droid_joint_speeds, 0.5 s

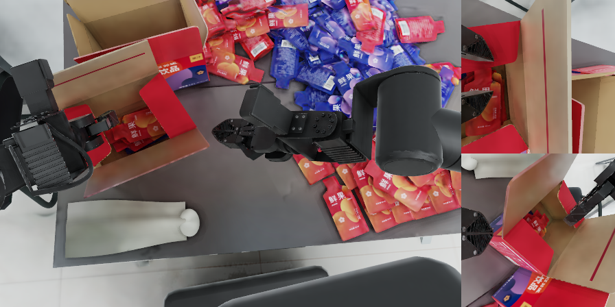R joints -50 -49 65 -128 -65 49 -10, 405 33 175, 36 66 -66, 90 -43 6, 0. L joints -34 71 -47 -121 118 26 57, 465 268 152, 56 -5 -83, 13 -98 15, 42. Camera 150 49 833, 30 -4 -95, -13 -99 0

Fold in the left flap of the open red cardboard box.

[0.50, -0.05, 0.03, -0.31, 0.18, -0.36, -0.45, 1.00, -0.03, 0.06, 0.04, -0.05, 0.05, 0.04, 0.02, 0.61]
